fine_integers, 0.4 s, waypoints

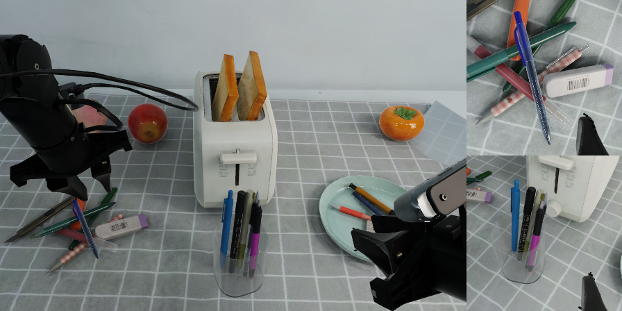R 260 -130 195, 71 44 -55, 53 -85 2, 25. L 391 206 125, 21 -12 -97, 30 -94 18, 27. Camera 16 29 525, 74 -3 -67, -1 -100 3
26022,-13011,19540,-24580,-7233,-13357,2525,39117,20639,12479,29390,4751,2887,2740

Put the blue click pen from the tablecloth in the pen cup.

26002,-13014,19544,-24586,-7245,-13370,2619,42330,23346,10754,29387,7851,495,2706
